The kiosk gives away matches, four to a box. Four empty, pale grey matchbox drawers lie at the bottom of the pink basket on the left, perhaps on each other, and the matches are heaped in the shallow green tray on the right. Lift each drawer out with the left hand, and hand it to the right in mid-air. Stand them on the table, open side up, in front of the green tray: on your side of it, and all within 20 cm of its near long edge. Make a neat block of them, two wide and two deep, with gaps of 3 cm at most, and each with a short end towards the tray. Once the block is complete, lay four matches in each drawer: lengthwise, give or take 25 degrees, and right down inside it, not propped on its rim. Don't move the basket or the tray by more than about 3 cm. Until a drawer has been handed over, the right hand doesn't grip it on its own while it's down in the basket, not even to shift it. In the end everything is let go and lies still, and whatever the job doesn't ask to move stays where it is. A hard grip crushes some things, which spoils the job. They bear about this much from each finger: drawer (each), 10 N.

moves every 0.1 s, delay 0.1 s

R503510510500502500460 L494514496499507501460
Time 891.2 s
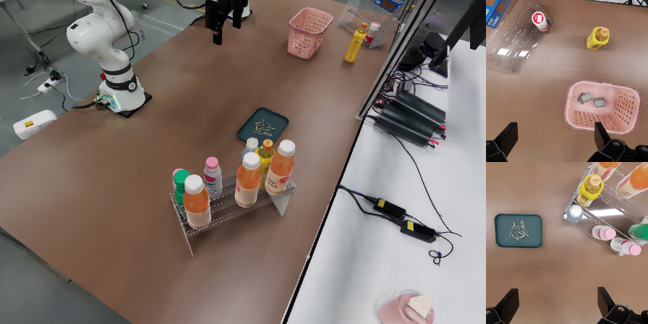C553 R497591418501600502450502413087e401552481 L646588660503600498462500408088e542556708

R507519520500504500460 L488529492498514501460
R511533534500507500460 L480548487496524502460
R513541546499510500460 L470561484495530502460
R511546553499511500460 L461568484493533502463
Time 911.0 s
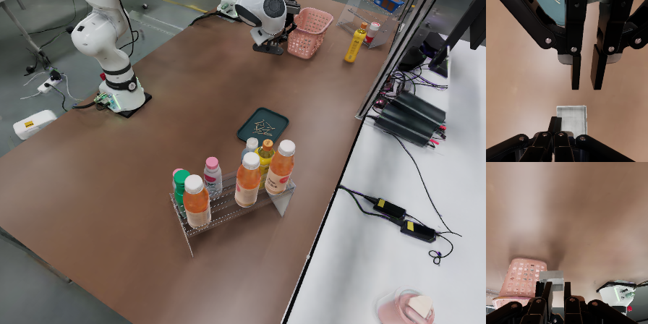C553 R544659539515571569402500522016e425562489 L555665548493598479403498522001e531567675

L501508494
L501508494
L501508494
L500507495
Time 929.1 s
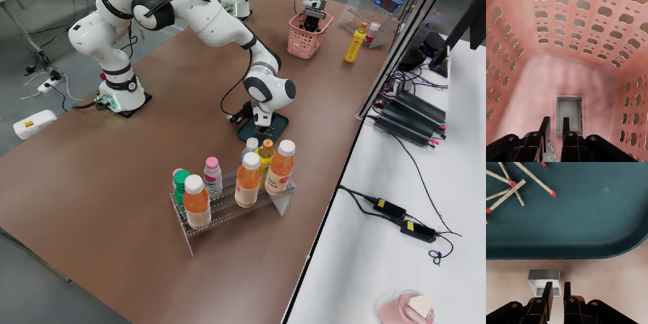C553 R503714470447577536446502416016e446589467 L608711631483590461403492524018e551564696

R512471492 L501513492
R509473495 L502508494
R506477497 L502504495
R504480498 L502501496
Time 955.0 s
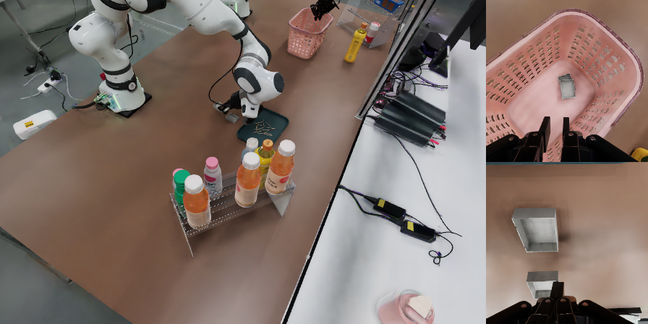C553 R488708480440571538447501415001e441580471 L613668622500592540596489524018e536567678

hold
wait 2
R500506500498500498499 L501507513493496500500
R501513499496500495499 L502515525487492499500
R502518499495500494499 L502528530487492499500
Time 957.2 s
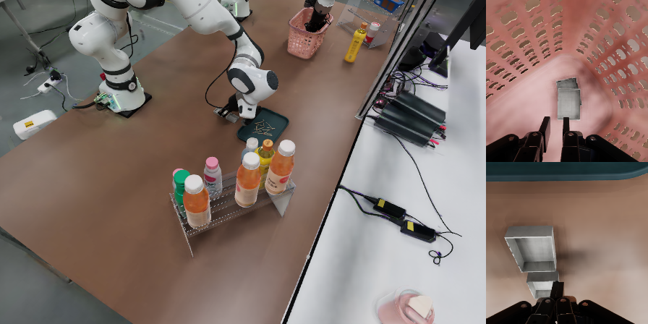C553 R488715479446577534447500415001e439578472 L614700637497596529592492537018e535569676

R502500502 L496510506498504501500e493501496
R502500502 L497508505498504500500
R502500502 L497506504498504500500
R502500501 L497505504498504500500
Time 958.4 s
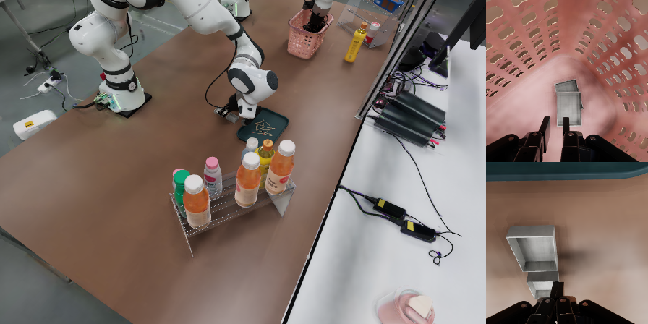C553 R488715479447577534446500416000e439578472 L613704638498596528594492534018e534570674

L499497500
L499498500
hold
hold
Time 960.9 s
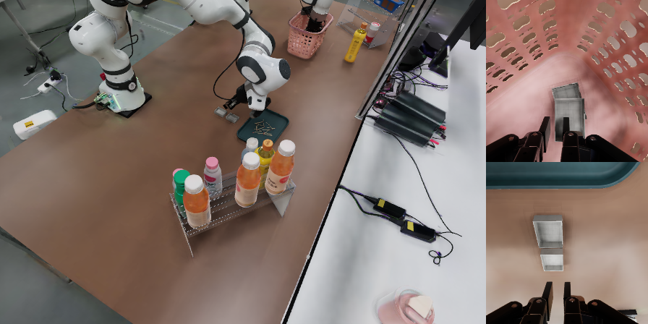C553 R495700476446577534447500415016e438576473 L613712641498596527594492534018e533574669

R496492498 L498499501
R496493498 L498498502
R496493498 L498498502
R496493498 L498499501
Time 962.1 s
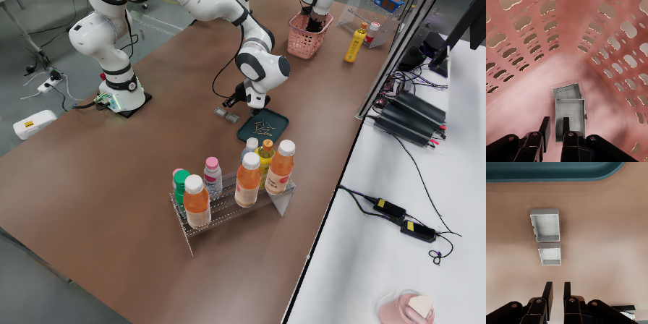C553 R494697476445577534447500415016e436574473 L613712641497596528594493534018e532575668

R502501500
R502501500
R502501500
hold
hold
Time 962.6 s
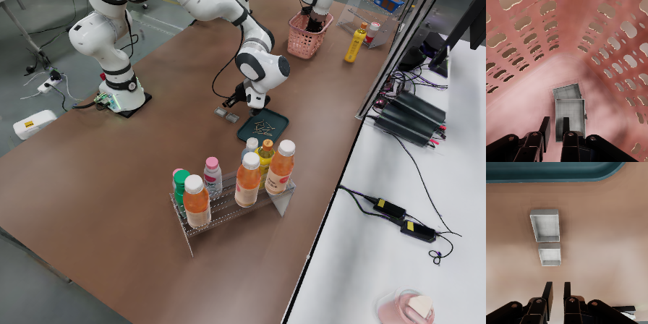C553 R494697476446577534447500415016e436574473 L613712641497596528594493534018e532575668

hold
hold
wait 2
R509493510499505499500 L499499500499499500483
R518486521499509498500 L499499500499499500483
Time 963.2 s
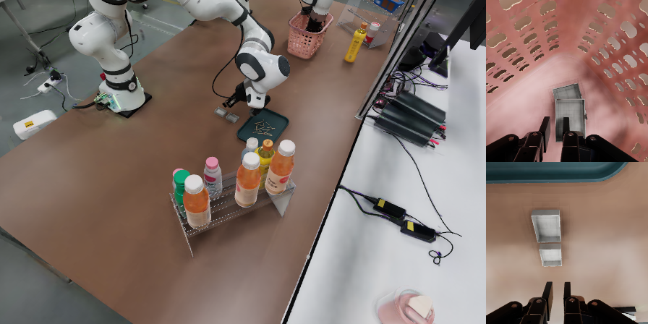C553 R494697476446577534446500416016e436574474 L613712641497596528594493534018e532575668

R530476538499515497500 L499499500499500500483
R539469550500519497500
R544465556501521497500 L500495500
R548464557501522498500 L500491499
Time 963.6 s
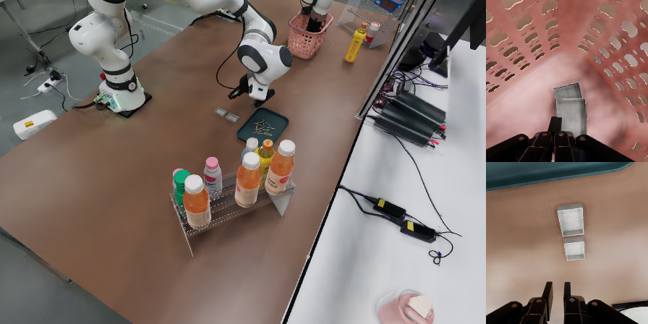C553 R502691486454579540434499425016e435572475 L613712640497596527594493535001e532574668

R549464557502522499500 L500479496
R550465557503522500500 L501467494
R551466557504522500500 L502454490e487485510
R551467557505522500500 L503444488e485484512
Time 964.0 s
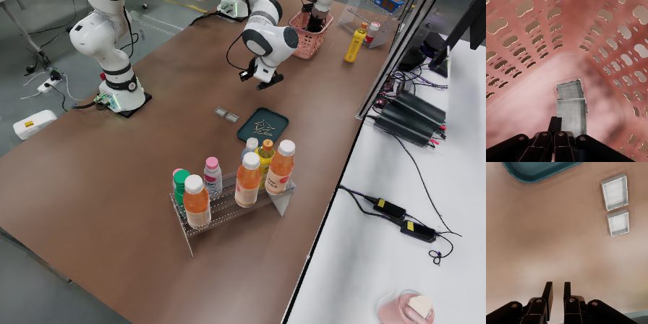C553 R515680503465580549419500442016e433570479 L612707638496597525593495535001e531572670

R551466557506522501500 L504440487
R551466557506522502500 L505440487503501499499
R551465557507521503500 L506441489504501498499
R551466557508521503500 L508441490504500497499
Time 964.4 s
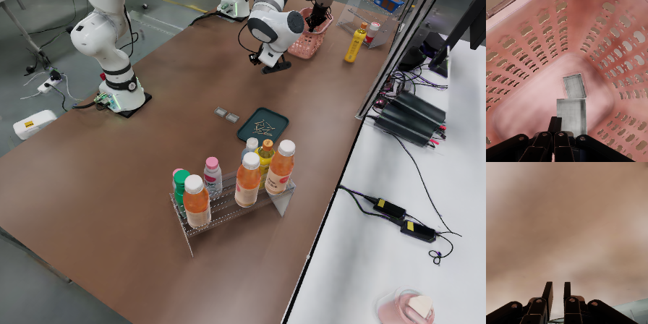C553 R529670519478578559407502463016e434570483 L612689633494597524594497534001e528567675

R547470552508518503500 L508445490504499496499
R544475546508516503500 L508448491504498496499
R537483536507512503500 L507458493504498496499
R532489528507509503500 L507466495505498496499e494500498
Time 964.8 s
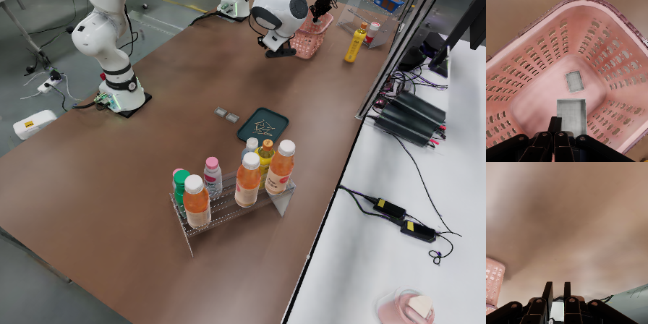C553 R540660533488575565402501481016e435570486 L612673629494597523594498533001e527564679

R525496519506505502500 L507480499505498495499e494502495
R520500513505503501500 L507490501505498495499
R517503509504501501500 L506497501505498495499
R515503509504501501500 L507499502505498496499
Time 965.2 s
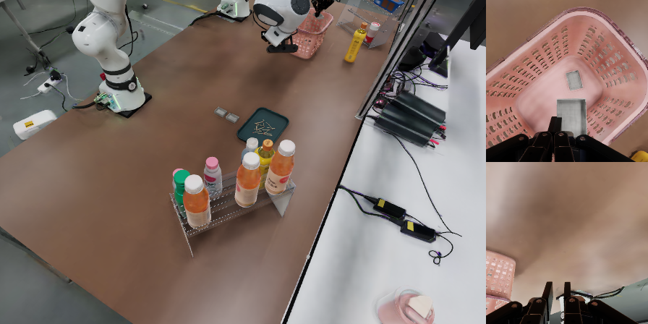C553 R543658537491573567401500487016e436570486 L612667628494597523594498533001e526563680

R514502509504501501500 L507500502505498496499
R514502509504500500500 L508500502504498496499
R513502507503500500500 L508500502504498496499
R511500504 L507500501504498496499
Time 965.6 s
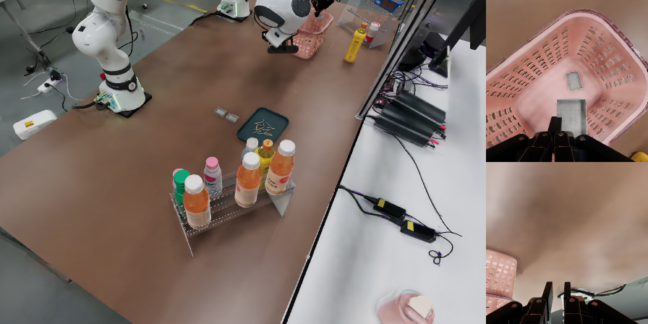C553 R545658538491572569401500488016e437572486 L612666628494597524594497534001e525563680

R507498501 L505500500503499497499
R503496499 L503501500
R499495498
R497495498
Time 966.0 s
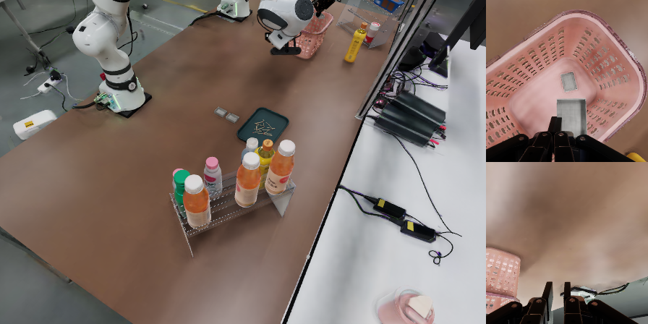C553 R548659539491571570401500488016e439574487 L614667628497596527593493535001e525564678

R497497499
R496499499
R496500500
R497500500
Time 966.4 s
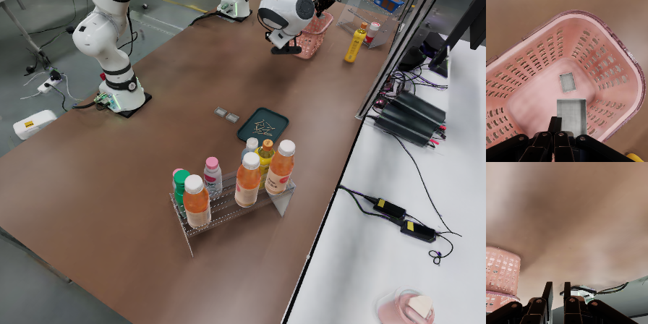C553 R548658539491571570401500487016e439574487 L614667628497596528593492535001e525564678

R497500499
R497500499
R497500499
R497500499
R497500499
R497500499
R497500499
R498499499
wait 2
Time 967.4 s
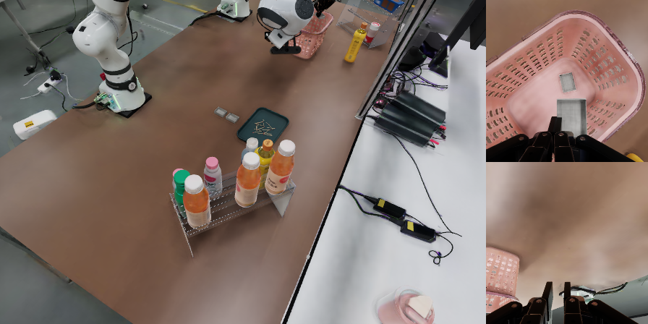C553 R547658539491571570401500487016e439574487 L614667628497596528593492535001e525564678

hold
hold
hold
hold
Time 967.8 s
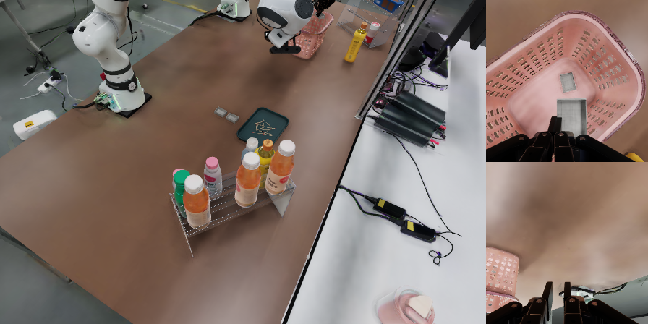C553 R547658539491571570401500487016e439573487 L614666628497596527593493535001e525564678

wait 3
L495501496499507502499
L491501490497514504499
L485501482496524506499
L482501477494531507499
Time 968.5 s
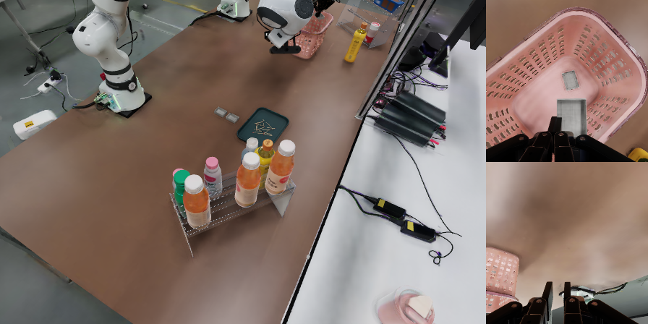C553 R547658539491571570401500487016e439573487 L612666626497596527596495528001e525563678

L480501473493535507499
L480502471492538506499
L481502471492539506499
L481503471492540506499
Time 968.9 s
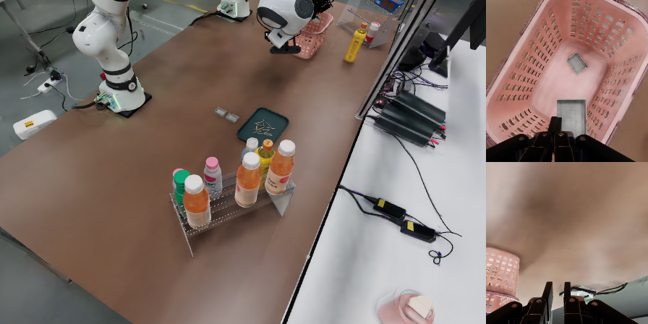C553 R547658538491571570401500487016e439573487 L605666617497597522600504492001e524562680

L481503472492540505499
L481504472492540505499
L481504472493540504499
L481504472493540504499
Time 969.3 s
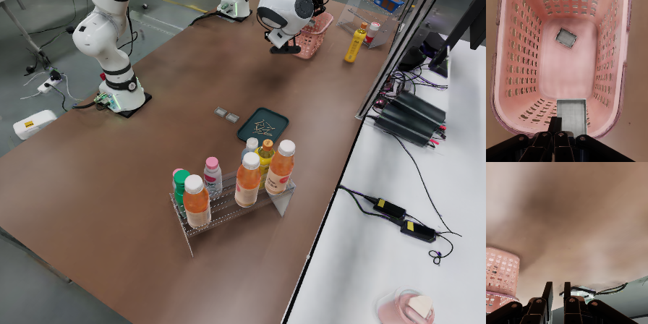C553 R547658538491571570401500487016e439573487 L597666608499599516587509452001e523561682

L482505471493539503499
L482505471493539502499
L482506472493540502499
L481506472493540502499
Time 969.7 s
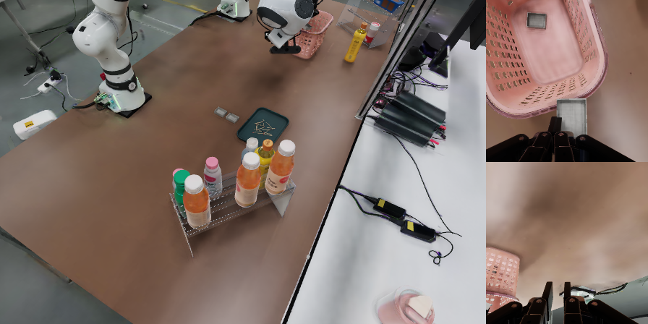C553 R547658538491571570401500487016e439573487 L590665599500599510560508420001e522560683

L481506472494540501499
L481506471494539501499
L481506471494539500499
L482507471494540500499
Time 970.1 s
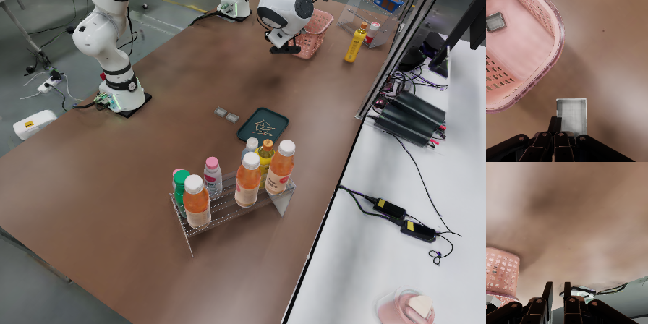C553 R547658538491571570401500487016e439573487 L582665589502600504521504402001e521560683

L482507471494540499499
L482507470494540499499
L482507470494539498499
L482507470495539498499
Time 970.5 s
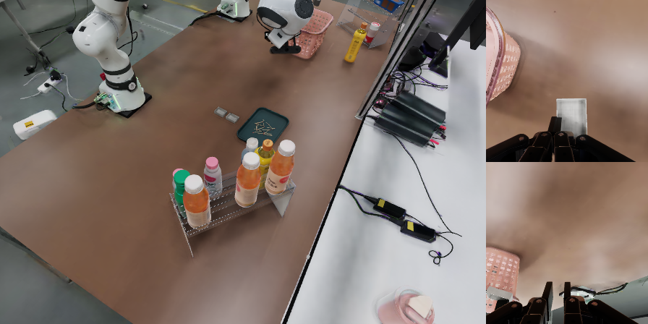C553 R547658538491571570401500487016e439573487 L575665580503600498478499402001e519560682

L483507470495539497499
L483508469495539497499
L485508468495539496499
L485509467495539495499
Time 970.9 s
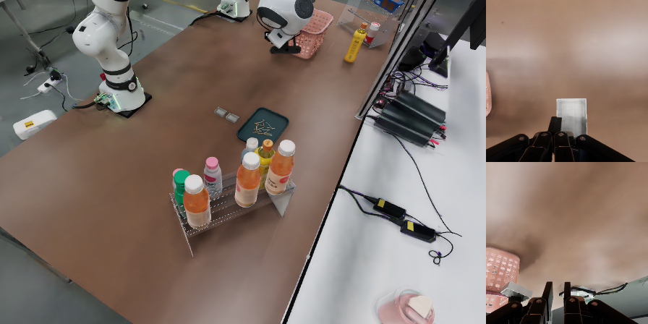C553 R547658538491571570401500487016e439573487 L566665571503600491440495420001e518560682

L486509465496539494499
L487510464496539493499
L489511465497537493499e506513482
L492513465497534493499e507514481
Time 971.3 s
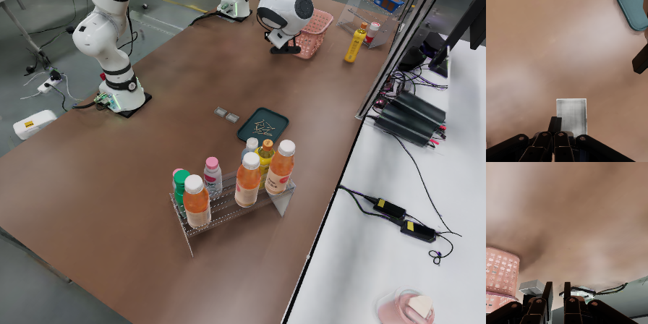C553 R547658538491571570401500487016e439573487 L558664563503599485413496452001e518560681

L497515469498527494499
L501516473498521495499
L504517478499516496499
L505516480499513496499
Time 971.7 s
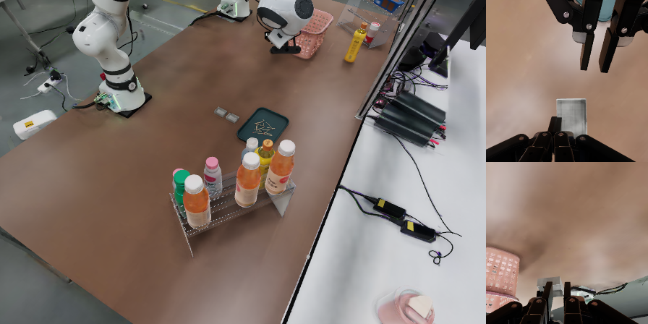C553 R547658539491571570401500487016e439573487 L553663557504598481402500478001e518561680

L508516484500508497499
L509515487500504498499
L510515489
L511515489
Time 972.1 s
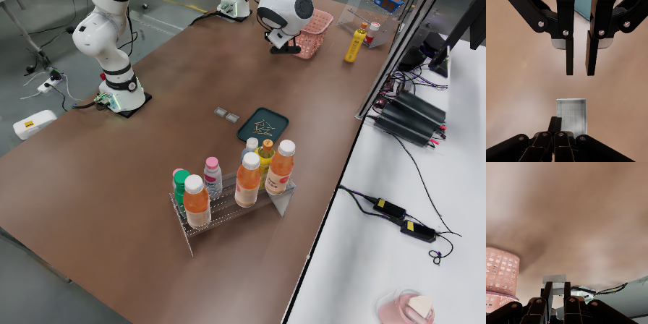C553 R547658539491571570401500487016e439573487 L552663555505598480401502487001e518562679

L511516490
L510516490
L509515491
L506512493
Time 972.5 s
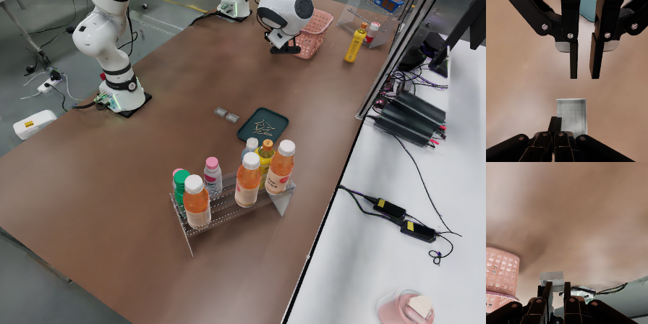C553 R547658539491571570401500487016e439573487 L553665554505598480401503487001e519563678

L502506495
L499501498
L498497500
L498496502
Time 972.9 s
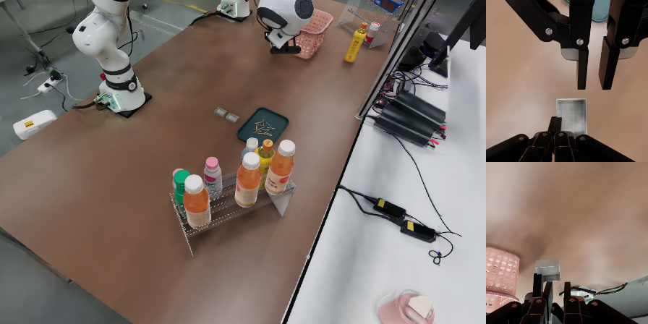C553 R547658539491571570401500487016e439573487 L555668552506598480401503487001e519565675

L498497503
L498498504
L497498504
L497498504
L497498504
L497498504
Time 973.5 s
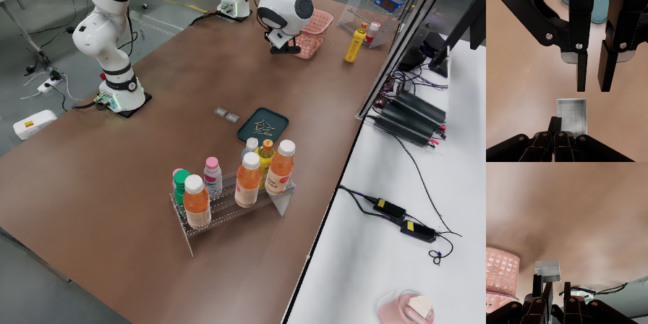C553 R547658539491571570401500487016e439573487 L555667551506598480401503487001e519565675

L497499504
L497500504
L497501505
L498502504
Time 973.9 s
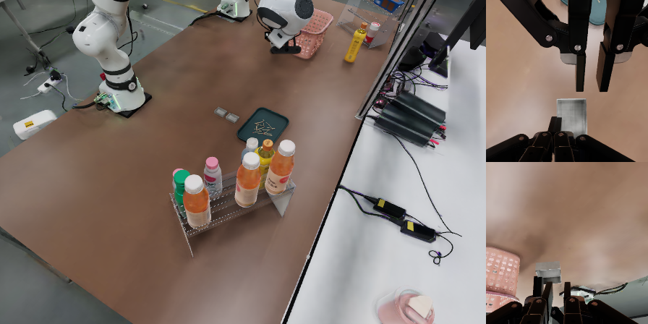C553 R547658539491571570401500487016e439573487 L555667551506598480401503487001e519565675

L499501503
hold
hold
hold
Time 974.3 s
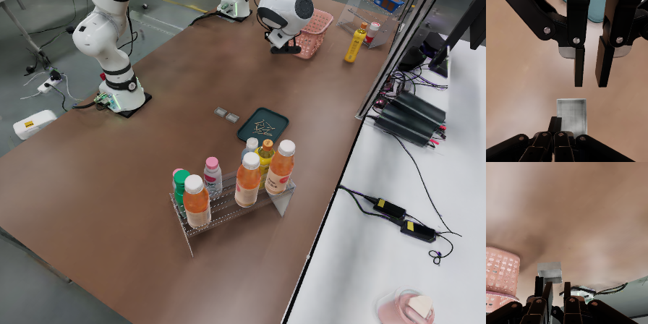C553 R547658539491571570401500487016e439574487 L554667552505598480401502487001e519564676

hold
R497507508502500498500
R496512515503500497500
R494514515503500497500
R491517514502500498500
R491516511
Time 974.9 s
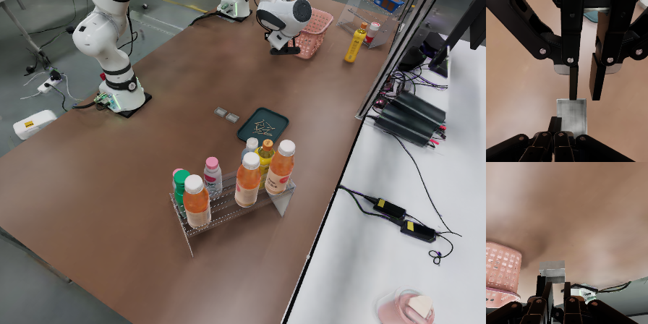C553 R548660542493569572401503487016e439574487 L554667552505598480401502487001e519564676

R492512508
R492511507
R493510507
R493510507
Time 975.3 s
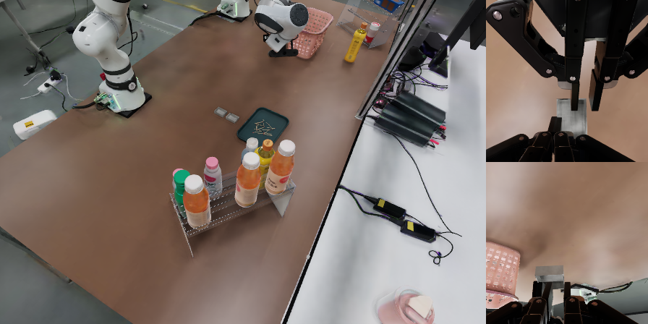C553 R547663545493568573401504488016e440574487 L554667552505598480401502487001e519564676

R493510508
R493510508
R493511508
R494509505
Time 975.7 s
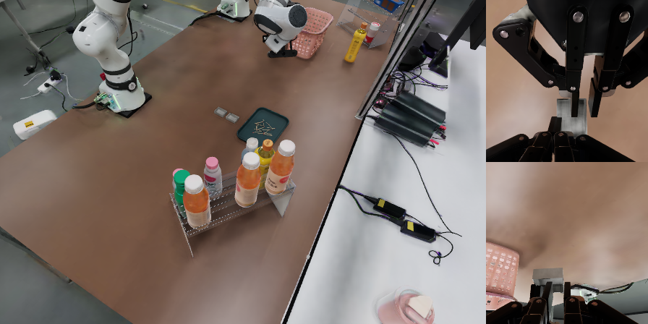C553 R547665547493568573401504488016e440575488 L554667552505598480401502487001e519564676

R494507503
R494505501
R495504501
R494503501
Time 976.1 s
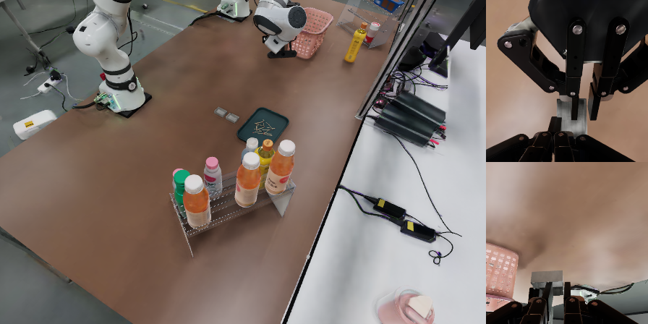C553 R547666548493568573401504488016e441575488 L554667552505598480401502487001e519564676

R494503501
R494503501
R495501500
R496499499
R497497498
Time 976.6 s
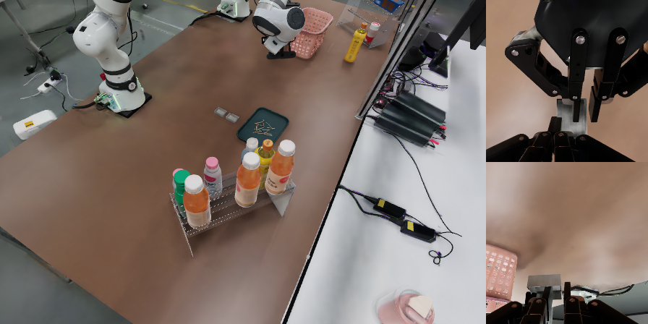C553 R546668549493568573401504487016e441575488 L554667552505598480401502487001e519564676

R497496497
R498497497
R498498498
hold
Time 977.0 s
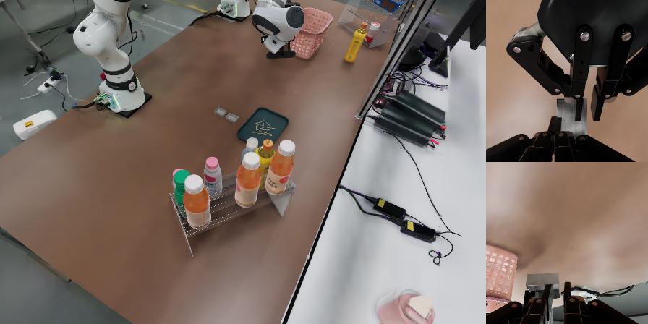C553 R545667548494569572401504488016e440574489 L554667552505598480401502487001e519564676

hold
hold
hold
hold
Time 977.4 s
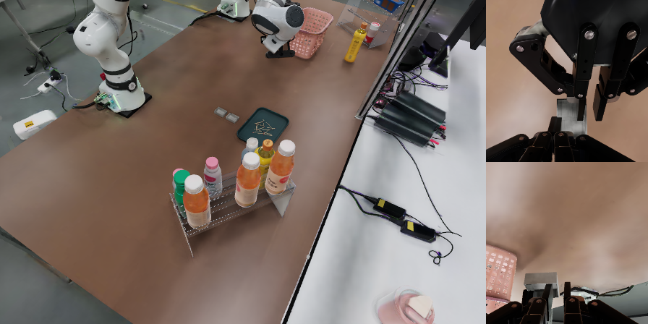C553 R545667548494569572401504488016e439574489 L554667552505598480401502487001e519564676

hold
R501500501501500499485
R501500501501500499485
R501501500500500499485
hold
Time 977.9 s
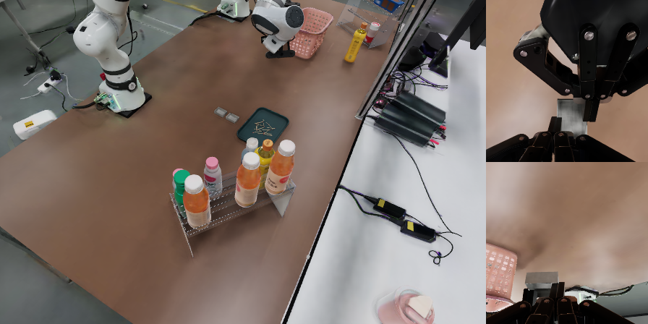C553 R545667548494568573401505488002e439574489 L554667552505598480401502487001e519564676

hold
hold
hold
hold
hold
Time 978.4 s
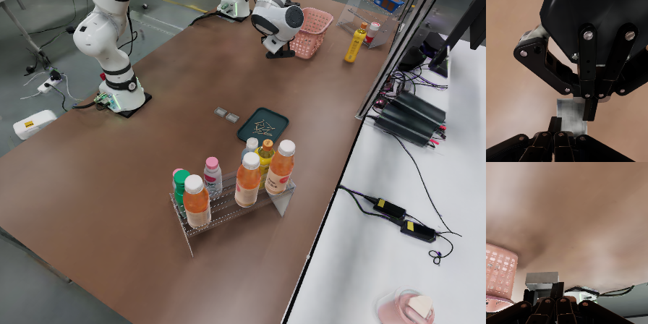C553 R545667548494569573401505488001e439574489 L554667552505598480401502487001e519564676

hold
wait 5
L500500500500500500517
L500500500500500500517
L500500500500500500517
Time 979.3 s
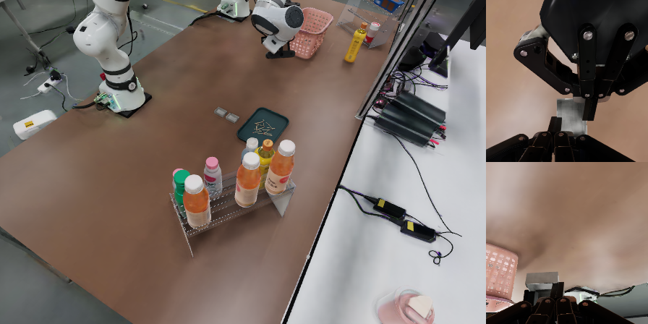C553 R545667548495569573401505488001e439574489 L554667552505598480401502487008e519564676

hold
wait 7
L499489503
L498477506
L495474526
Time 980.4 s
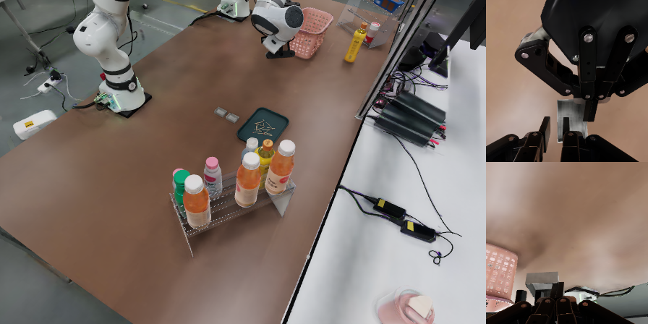C553 R545667548495569573401505488001e439574489 L554666552505598480401502487018e519564676

L492475545
R501501481500499500499 L498483565501498500500
R503501463 L504491581502497500500
R494508445498492500499 L517499585502494500500
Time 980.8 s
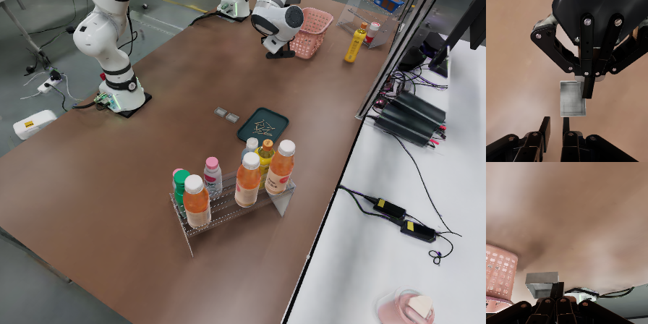C553 R545668546495569572401506487001e439574488 L554660560504598481401501486018e518559683

R483515435496485500499 L527503584502493499500
R473521434495479500499 L534506579501492498500
R469526439495475500499 L537507575501491498500
R467530444496473501499 L537507572501491497500
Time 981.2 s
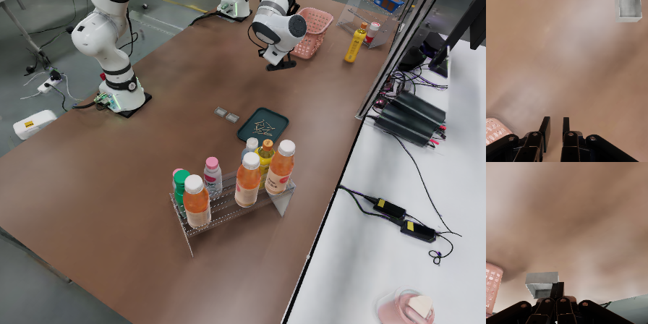C553 R538672526485574566404506473001e439574483 L564661582503599485403500477018e519553697

R468532446497472502499 L536506571502491497500
R469534446499472503499 L535506570501491497500
R470536444500472504499 L535505569501491497500
R470536443502472505499 L535505569501490497500
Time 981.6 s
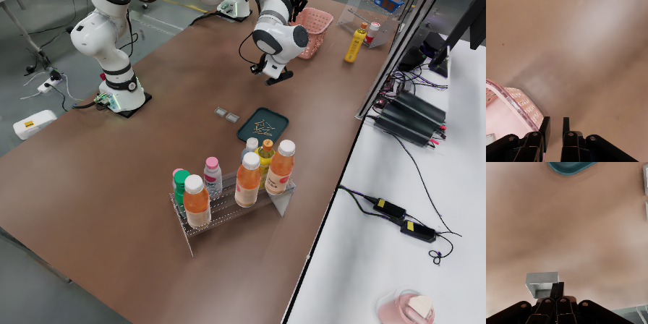C553 R525680508467577555416503446001e440576479 L577664602505599489405501467018e520550706

R470536442503472506499 L535504569501490497500
R474538447504474506499 L534504568501490497500
R477540451505477506499 L534504567501490496500
R484543465504483506499 L533504565501491496500
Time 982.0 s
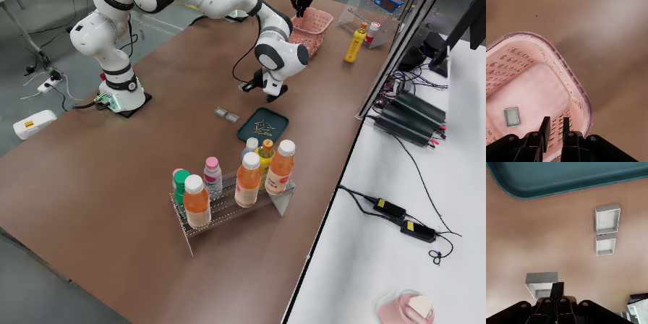C553 R513690490450575543435500424001e444582475 L590666621506600493410502457018e521549714

R490546475504488505499 L532504564501491496500
R497543487503492504499 L528504556500492496500
R501540493502495503499 L524503550500493496500
R505528497501497502499 L517502538499496496500
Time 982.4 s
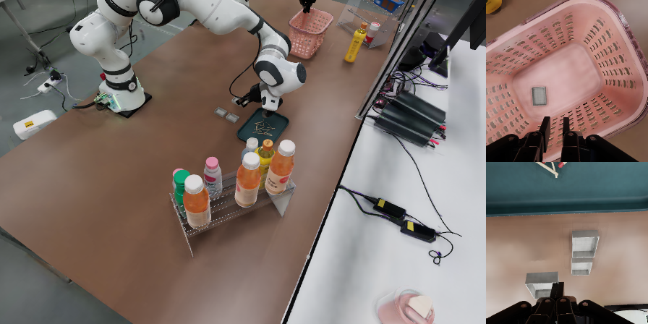C553 R508702483442572539445500416001e448589472 L602668639507600496415504448018e522549719

R507518498 L511500529499497497500
R508511498 L504499517499499497500
R507507498 L500498510499501496500
R506506499 L498497505499502496500
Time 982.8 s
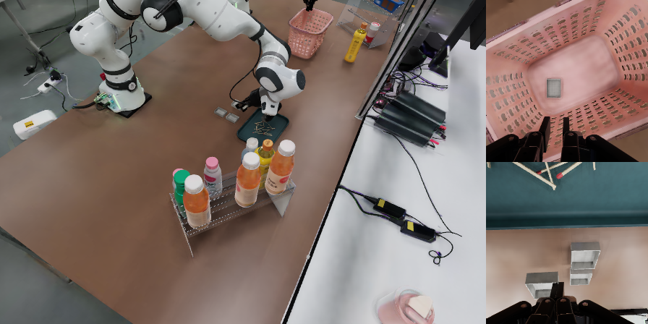C553 R508706482441571538446500416001e450593472 L607669647508600497418505444018e522549721

R505507500 L497497504499502496500
R502506500 L497497504499501497500
R500504500 L497497504499501497500
L496497504499501497500
